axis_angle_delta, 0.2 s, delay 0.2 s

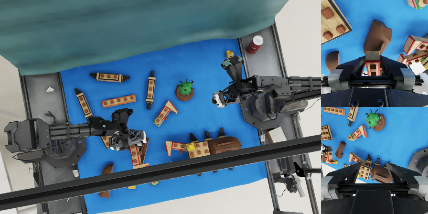R 25 -229 283, 6 34 -94, 22 -92 -32, 66. L -73 147 102, -30 -19 -93, 0 -98 20, 31. Camera -193 47 1399, 20 -3 -98, -18 -98 0

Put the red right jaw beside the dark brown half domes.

right position: -0.1 0.7 -1.8; rotation: -0.96 0.18 0.21 2.3; gripper: 6.6
left position: -3.2 7.0 -5.4; rotation: 0.99 -0.13 -0.07 12.8; gripper: 0.0
